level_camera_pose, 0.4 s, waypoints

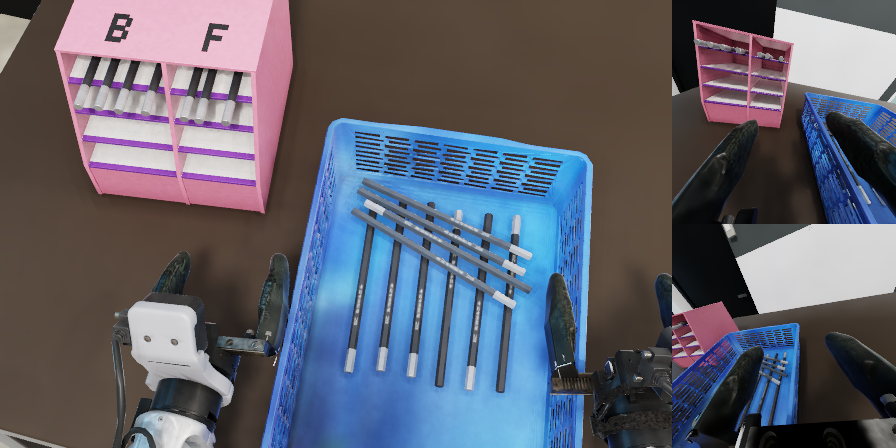R 212 601 248, -2 10 99, 100 8 1, 71. L -88 623 276, 20 9 98, 96 -24 -17, 71. Camera 730, 0 89 45, 100 0 0
R553650312498510599600508501071 L478656319520509598596476483071

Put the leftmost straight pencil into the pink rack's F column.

R537651325497526596590542492071
